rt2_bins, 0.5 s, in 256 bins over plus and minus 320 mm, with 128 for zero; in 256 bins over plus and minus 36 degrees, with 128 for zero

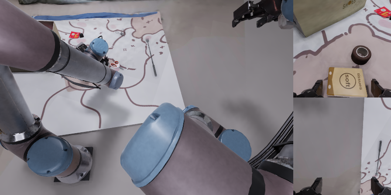R 379 -366 421, 47 2 -88, 0 100 2, 88. L 540 326 36, 36 48 -80, 80 -60 0, 87. Camera -103 20 741, 51 -6 -86, -5 -100 4

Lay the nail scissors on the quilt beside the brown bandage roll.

0 128 128 128 128 128 128 0 138 91 138 65 175 122 0
